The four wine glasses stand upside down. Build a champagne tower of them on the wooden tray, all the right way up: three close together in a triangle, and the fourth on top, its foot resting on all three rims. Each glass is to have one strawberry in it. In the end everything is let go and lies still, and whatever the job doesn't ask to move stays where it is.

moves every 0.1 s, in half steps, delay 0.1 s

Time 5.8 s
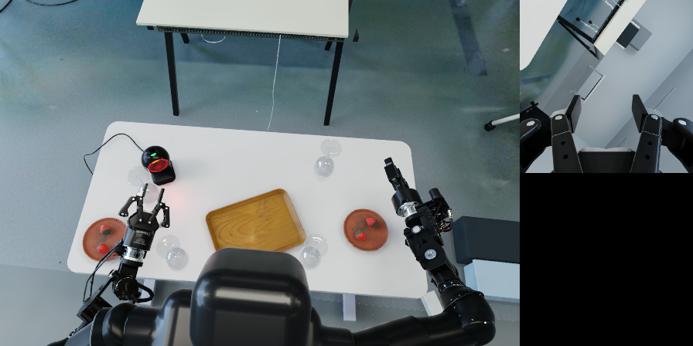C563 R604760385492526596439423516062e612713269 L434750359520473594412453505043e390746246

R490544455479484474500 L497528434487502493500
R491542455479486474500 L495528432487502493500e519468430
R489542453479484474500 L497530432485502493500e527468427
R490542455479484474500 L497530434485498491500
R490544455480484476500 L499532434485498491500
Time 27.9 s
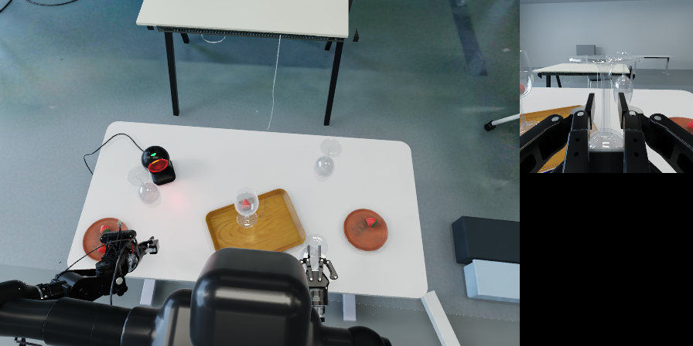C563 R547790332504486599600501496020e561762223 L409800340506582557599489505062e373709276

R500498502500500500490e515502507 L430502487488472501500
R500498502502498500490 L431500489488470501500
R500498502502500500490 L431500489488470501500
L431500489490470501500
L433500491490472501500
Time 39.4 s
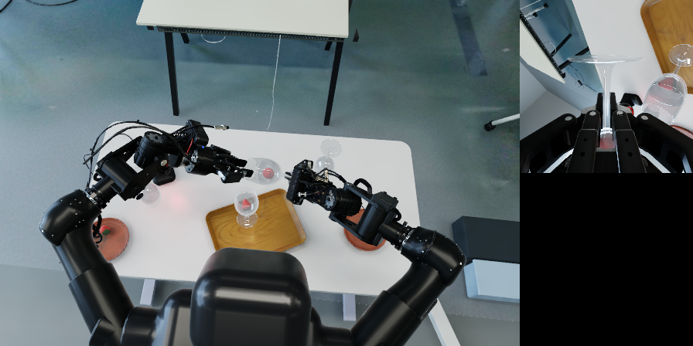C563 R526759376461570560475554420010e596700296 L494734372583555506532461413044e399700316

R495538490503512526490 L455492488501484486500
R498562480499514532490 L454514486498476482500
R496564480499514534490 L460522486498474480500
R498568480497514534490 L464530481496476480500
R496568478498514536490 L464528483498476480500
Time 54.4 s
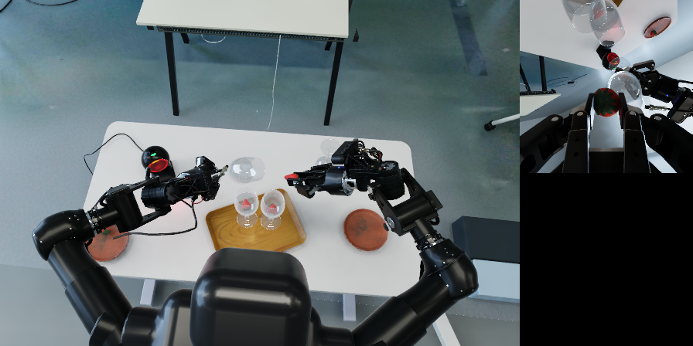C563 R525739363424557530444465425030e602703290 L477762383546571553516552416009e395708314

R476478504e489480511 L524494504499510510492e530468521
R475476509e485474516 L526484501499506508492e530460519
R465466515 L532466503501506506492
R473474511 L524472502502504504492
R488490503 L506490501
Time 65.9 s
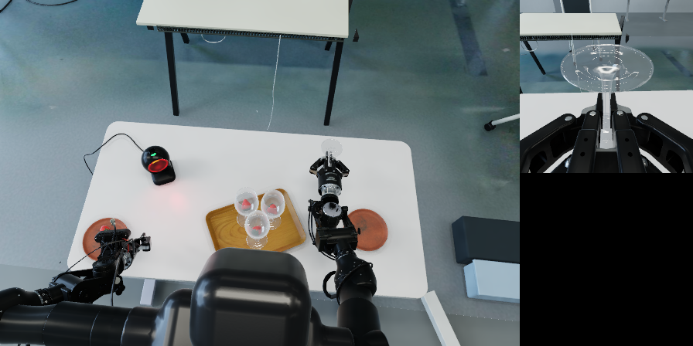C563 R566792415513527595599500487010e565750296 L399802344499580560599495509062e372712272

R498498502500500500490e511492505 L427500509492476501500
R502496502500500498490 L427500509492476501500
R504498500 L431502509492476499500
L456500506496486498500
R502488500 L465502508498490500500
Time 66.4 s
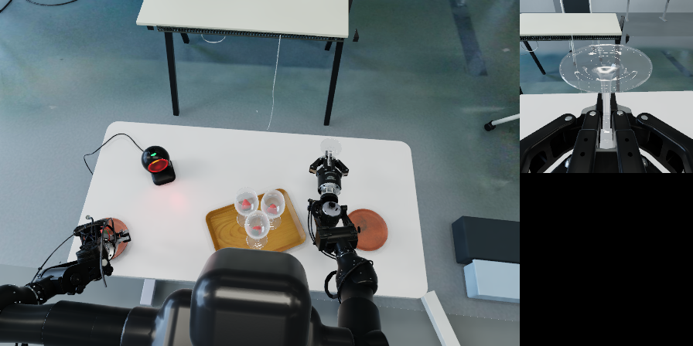C563 R566792415513527595599500487010e566750296 L384802345489584553596495528062e372709273

R502476500 L462508506496488498500
R500474500 L461506508498488498500
R502484498 L475504507498490498500
R502486498 L484510506
R502488498 L493514509
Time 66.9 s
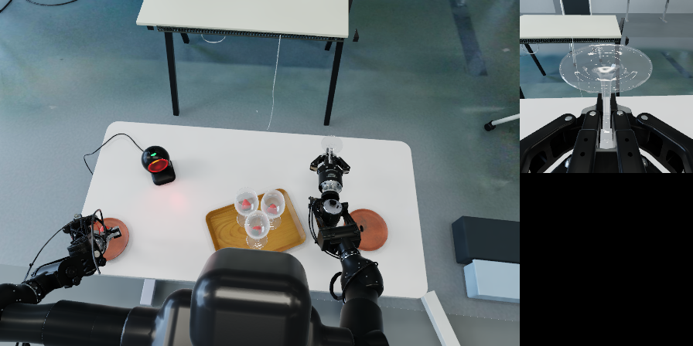C563 R566787415513527595599500487010e569750295 L376804346485586549593495536062e372710273

R500488500e518490502 L497516508
R500490500e519488504 L498516504
R500482502 L496516504e501504514
R500484500 L496516504e503502514
R498490500 L495506513
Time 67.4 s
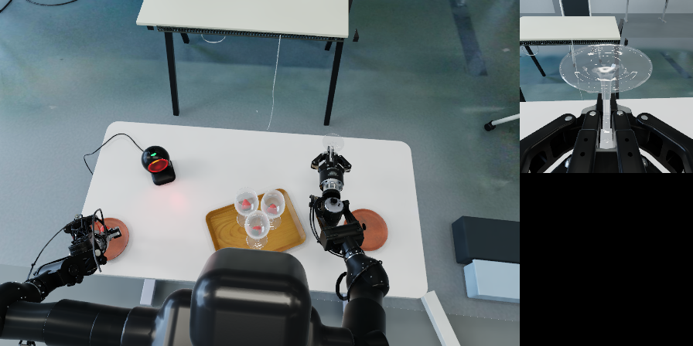C563 R566784415513527595599500487010e572748295 L375808347485586549593496537062e373713274

L499502508
L500504500
hold
hold
hold
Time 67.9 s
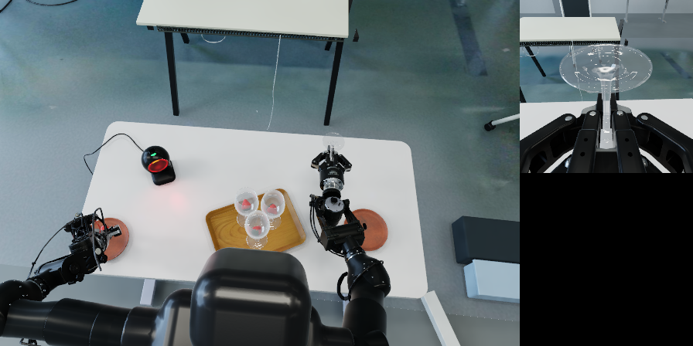C563 R566783415513527595599500487010e572748295 L375808348485586549593495537062e373713275

hold
hold
hold
L495518511
L490538521
L492544521
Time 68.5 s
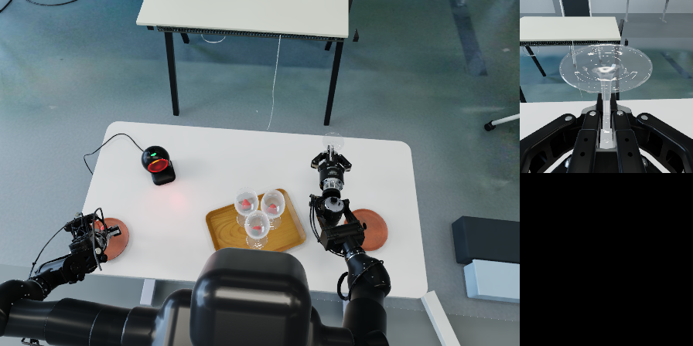C563 R566783415513527595599500487010e572748295 L373811350484585550593496537062e373715276

L494538521
L496532519
L496530517
R489488489497486494490 L499518510500498500460
R480478480495474488490 L500506504500498500460
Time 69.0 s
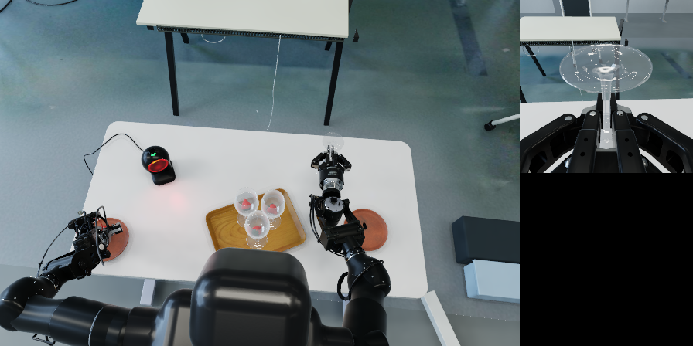C563 R565782415511528595599499489010e574748295 L371819354485586549593495537056e376723279

R484474476496472484490 L502500500500500500470
R487476475496474484490 L500500500500500500489
R484476476496472484490 L500500500500500500491e499492508
R484476477496472484490 L500500500500500500491e499490508
R486476477496472484490 L500476498500500500492
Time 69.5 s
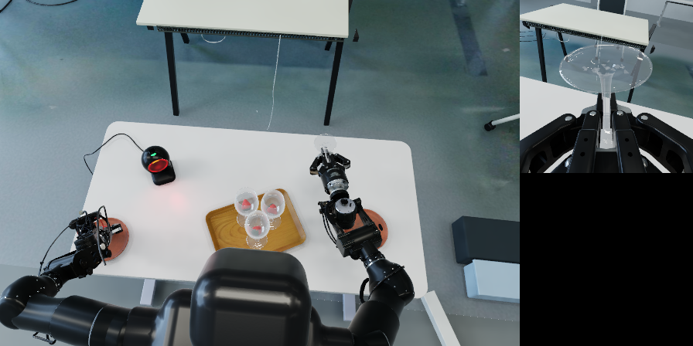C563 R558776408488532594597486517010e586743290 L372820354484586549593496537029e375722280

R484470479498472484490e540460494 L502452496
R484470479500472484490 L512438497502506502490
R484468479500470484490 L524438498502512502490
R493482489513466448490 L540448502504518502490
R504492500530464415490 L549454505508522501490
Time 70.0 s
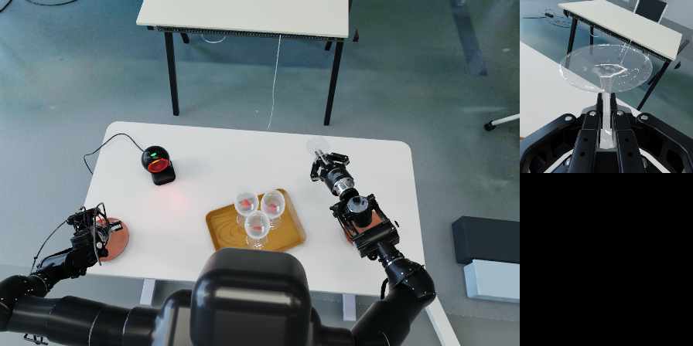C563 R553771403471536589586469541010e594735289 L376808354487585552595495531029e374715278

R504494502533462406490 L557460508510526501490
R504492504533462406490 L559462506508526501490
R505488506535460406490 L561464504508526499490
R502490504535460408490 L561464506508526499490
R505490506535462406490 L559464506508526499490
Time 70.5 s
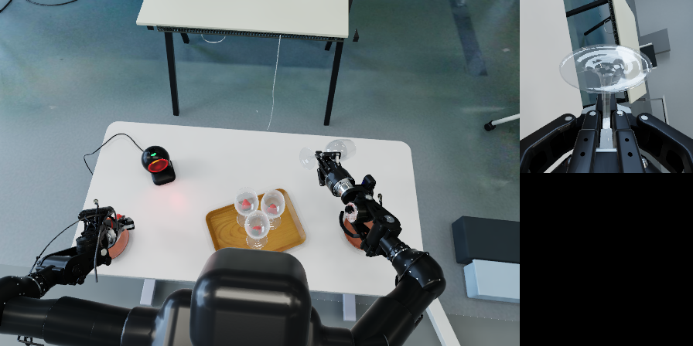C563 R552771403469535588513409541010e596724293 L391798357500580560600495508029e373709277

R503492506533462406490 L561462506508526497490
R503490506533462406490 L561462506508526495490
R503490506535462406490 L559460506508526495490
R501490506532464412490 L559460506506526495490
R496490504530466419490 L561458506506526495490
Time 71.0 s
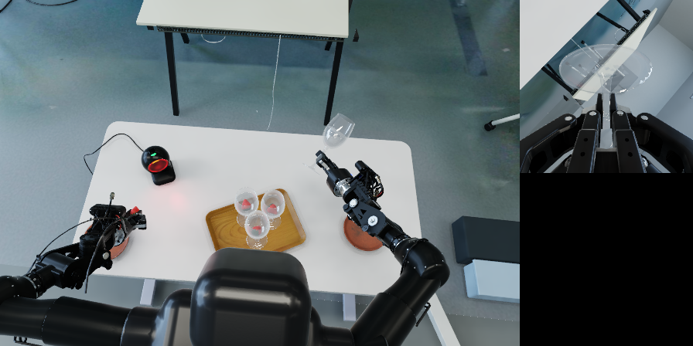C563 R553771402469537588423437499010e595714298 L408787360519575563598492481029e373705276

R494490505523474444490 L545468506506520495490
R494494503519476450490 L545470506503520494490
R498496502522474438490 L553464507503524494490
R496496504522476438490 L555458509505522493490
R492492505522474440490 L555460507503522492490
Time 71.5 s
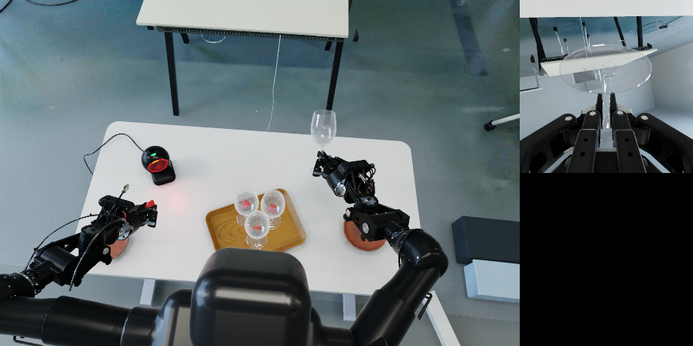C563 R553771402468537587405485472010e592708301 L421779362533572561592489462029e373703276

R492494503524472435490 L559458506503526490490
R494494505522474440490 L555458511505524491490
R481490494513476467490 L555460509503522492490
R473486487505478487490 L561458508501524490490
R476486482503482494490 L559456510501524490490
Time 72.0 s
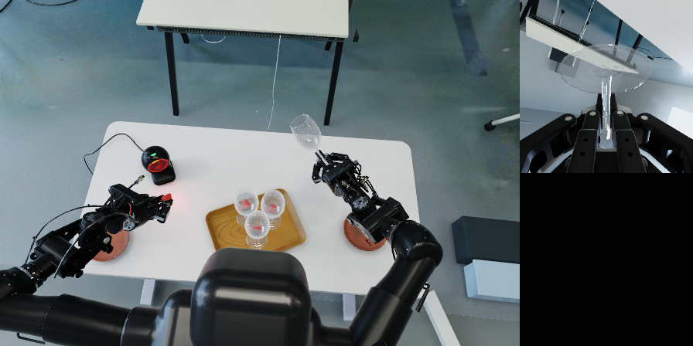C563 R551771401465538586418532452010e588702304 L435770364551568553581484443029e373704279

R478486482503482492490 L561456510501522490490
R476488478503478492490 L563456510499522490490
R476486478503478494490e513494489 L565456510499522490490
R476488476503480492490e515496488 L565454512499522490490
R476488476503480492490 L567456509499522488490
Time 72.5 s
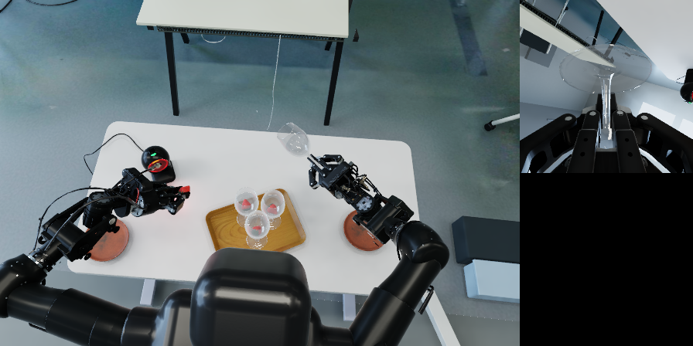C563 R544768395452539578431539438010e589699302 L450760366565565540566478428029e376708286

R476490476503480494490 L565454510499520488490e521506546
R476486476505478493490 L565456508497520490490e525502550
R473490473503478492490 L567454507497520492490
R473488474503480492490 L565456508497518492490
R469486473505480491490 L567458507495518492490
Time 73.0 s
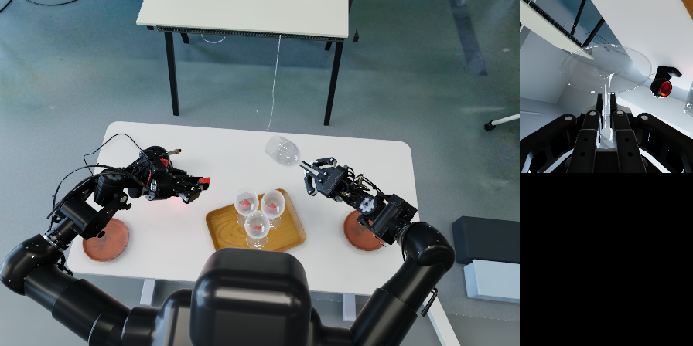C563 R537766388440541569448545427010e591696301 L466750368576560526551471419029e381711298

R469488473507478491490e509496491 L567458507493520493490
R469488473505478491490e511498491 L567458505493520493490
R477490474503482494490 L563458506495516494490e541468546
R478490476503484494490 L557462506497512494490e536462539
R478488482506488495490 L547462507500510496490
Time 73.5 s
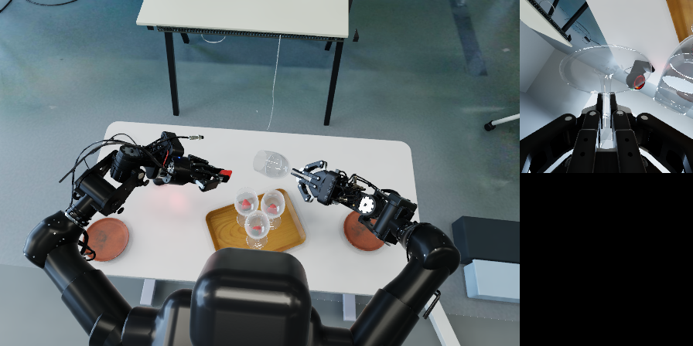C563 R530764381432544558466551421010e592694299 L481741370582557511537463415029e391710310

R482490484504490496490 L539470504500508498490
R489492489502492498490 L526482501498506498490
R487480487502494498490e513498489 L532478503
R480468482504494498490e516490482 L541470506e528462519
R489476489 L532474501e519464512
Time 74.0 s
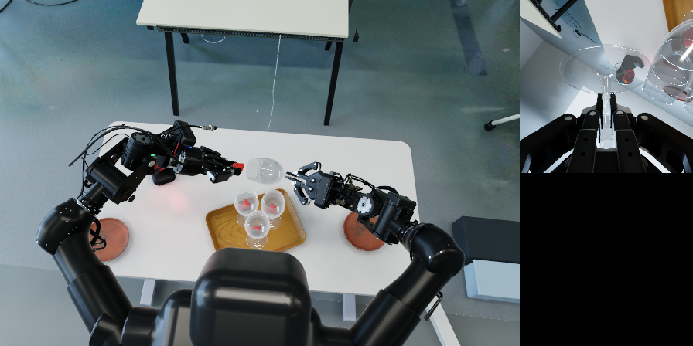C563 R525760376428545553474554420010e592692298 L490734372583555507533461414029e397706315

R498490500 L510488503
R500496504
R500498502
hold
hold
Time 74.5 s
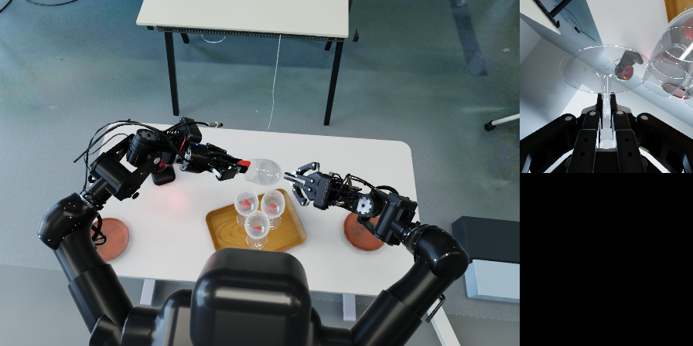C563 R524759375428545553475555420010e593691297 L493732372583555507532461414029e399703317

hold
hold
hold
hold
L506504501
L510508501
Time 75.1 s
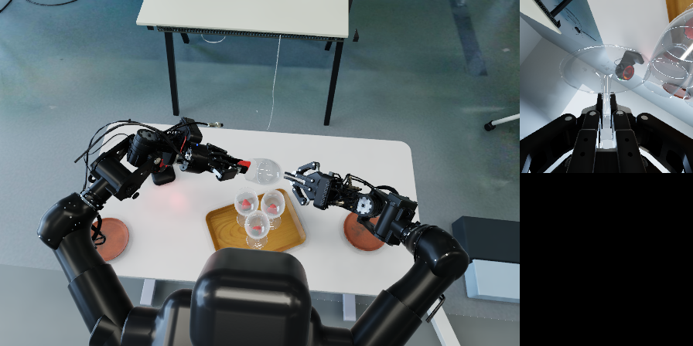C563 R524758375428544553475555420010e593691297 L493732372583555507532462414029e399702317

L514510499
L512512499
L514512499e508486503
L514514499e508482503
L508504503
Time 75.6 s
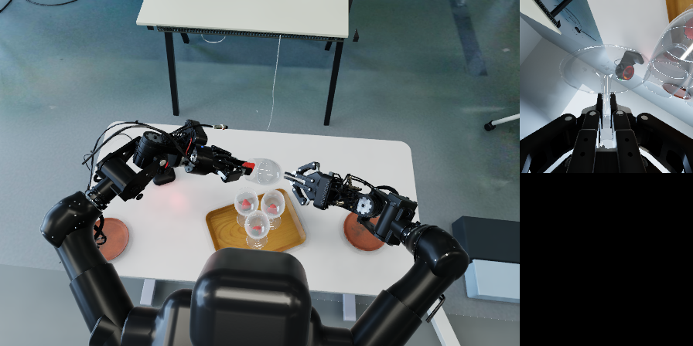C563 R524758375428545553475555420010e593691297 L496735372583555507532461414029e401702318

L506500501502502500516
L502500500502500500516
L502502498500500500512
L500500498
hold
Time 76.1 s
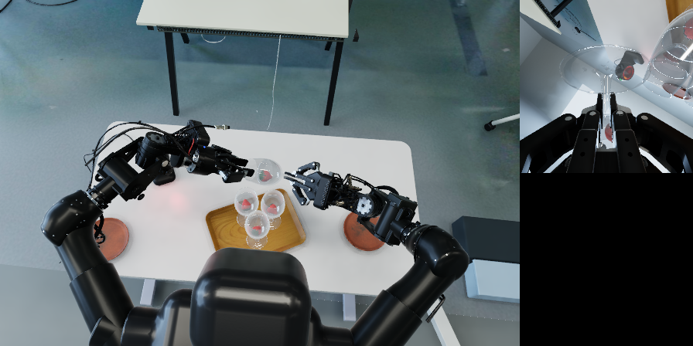C563 R524758375428545553475555420010e593691297 L497735372583555507532462413044e401701318

hold
hold
hold
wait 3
L484490498
L467478495
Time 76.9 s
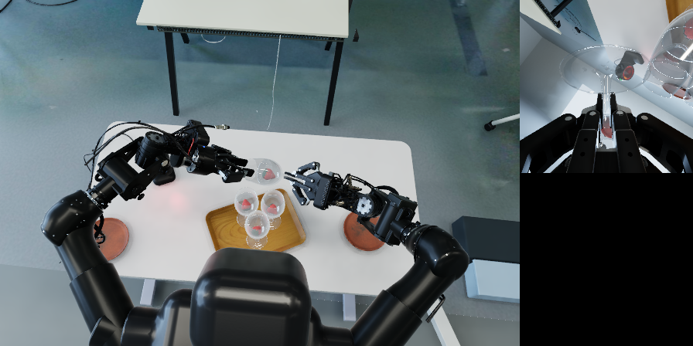C563 R524758375428545553475555420010e593692297 L496735372583555507532462413044e400701317

R494502521503498510490 L450472503502492498500
R486506540506496521490 L442474508504486496500
R480516540505498530490 L435486512502478496500
R475520533501500534490e488592519 L432494519501472494500e451488451
R474516521497504534490e495588509 L432498519503472492500e453488448
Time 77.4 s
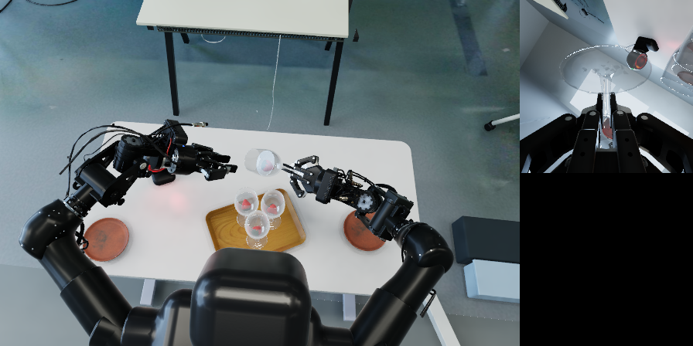C563 R521757383421529554467554423010e591701301 L484730373584552516540461417044e392699310

R479516510491508535490 L430500521503472494500
R476510498489506535490 L432498519503472494500
R473502495489506535490 L432498519503472494500
R475500488489508533490e504558483 L433496517503472494500
R474498484487508533490e508560477 L433498517503472494500
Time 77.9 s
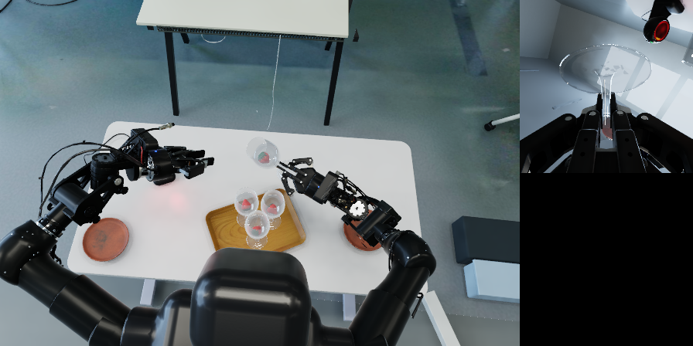C563 R516757385419507558447535423010e589717301 L467729377580546538557461428044e382697298

R480502476485508536490 L443498516503476494500
R479500474485506536490 L449498513504478496500
R473494471487504535490 L471500507502488498500
R471492471487504535490e499554472 L488502501
R466490461487502535490e499560466
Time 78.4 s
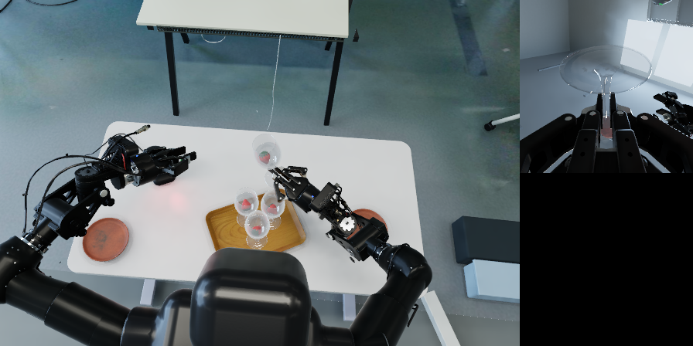C563 R511755381424489564435509425010e591728297 L456728380575542552566460437044e378696290

R467496455485502536490
R464496445492498523490
R464490439497494510490
R470498439503490494490e519518466
R478504442508490483490e522516462
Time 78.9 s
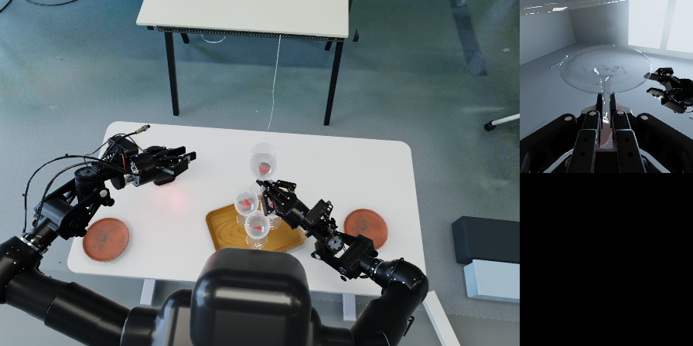C563 R502752367425479563437495423010e591738290 L456728380575541552566460437044e378696290

R496526460507496493490
R502538478509498505490
R501538490507498507490
R495528492505498506490e475552470
R498518496
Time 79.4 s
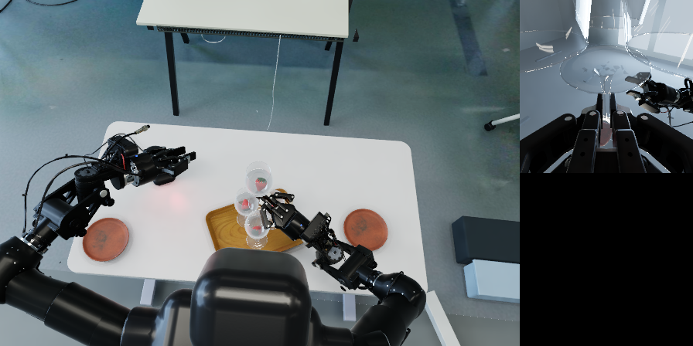C563 R502758361423475559438501421010e590744284 L456729380575541552566460437044e378696290

R497522494500500504490
R496514496e480532478
R496516496
R496510496
R496502496
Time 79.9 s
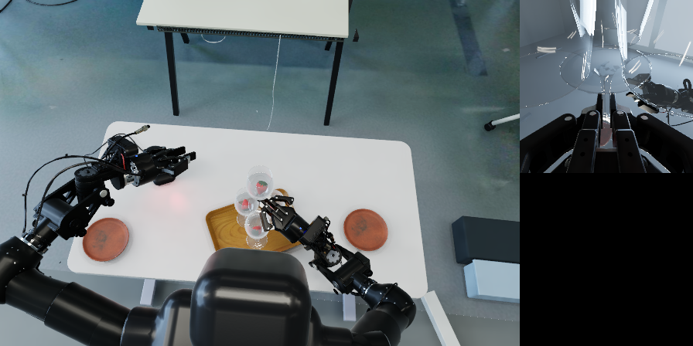C563 R502762361424474560438501422010e586751280 L456729380575541552566460437044e378696290

R496498498500498502518
R496498498500498502518
R498498498500500502515
R498498498
hold
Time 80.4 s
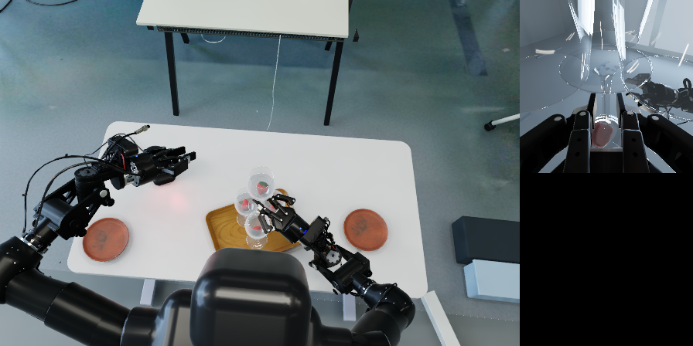C563 R502762361424473560438500421027e587752278 L456729380575541552566460437044e378696290

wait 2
R517496486
R533492473
R551492465e534502440
R556494460e534502432
R554492458493506493500
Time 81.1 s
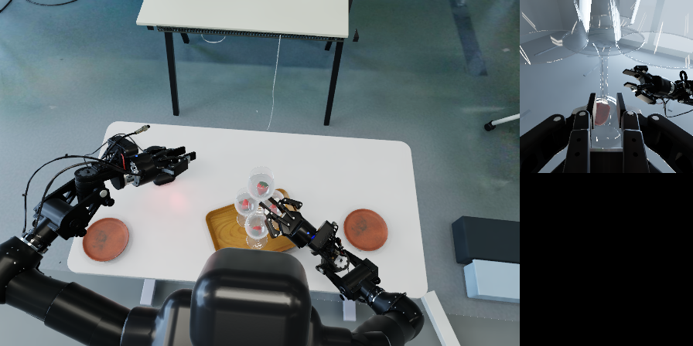C563 R508759355424472559439500421027e591751273 L456729380575541552566460437044e378696290

R548482461489508487500
R534482475493506491500
R528486481493508489500e528478455
R524482484489510487500e528474455
R524478480489508489500
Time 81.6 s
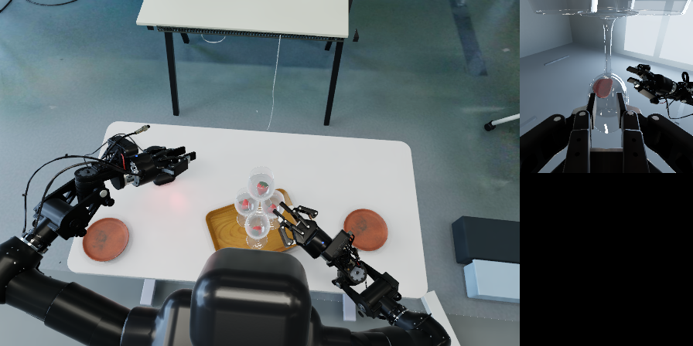C563 R518754348427484566433500426027e601744260 L456729380575541552566460437044e378696290

R519486484491504491500
R517488488493504493500
R515490490495506492500
R513492491495504494500
R511494493495504494500
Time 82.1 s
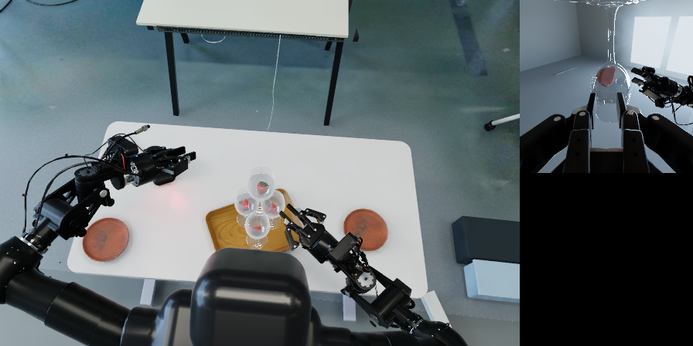C563 R521750345429491570430499428027e606738255 L456729380575541552566460437044e378696290

R512494495495504494500
R509492493495504494500
R509494493495504494500
R506496495
hold
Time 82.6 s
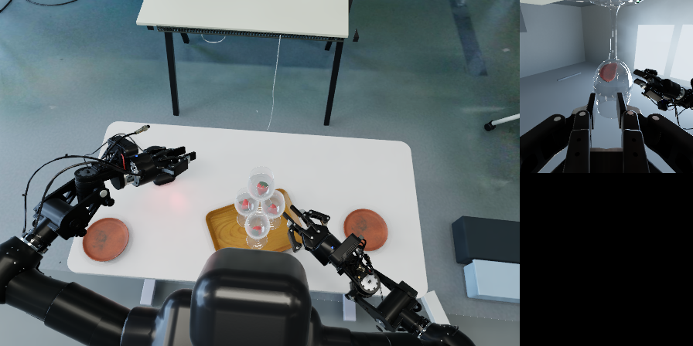C563 R523748344431497572428499431027e609733253 L456729380575541552566460437044e378696290

hold
hold
hold
hold
hold
